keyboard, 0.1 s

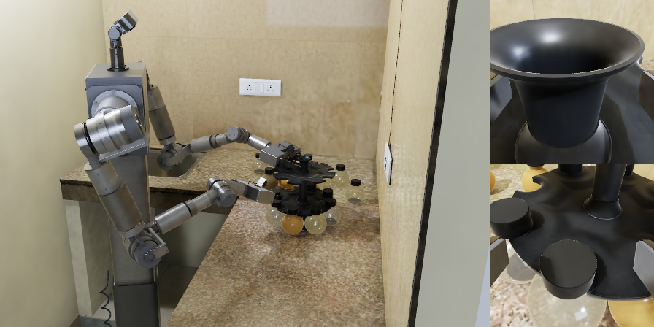R 100 786 1811, 68 39 62, 68 0 -73, 66. L 219 689 1868, 73 17 -66, -67 1 -74, 65. Camera 933, 0 34 94, 100 0 0

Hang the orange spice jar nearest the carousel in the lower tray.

L> r3
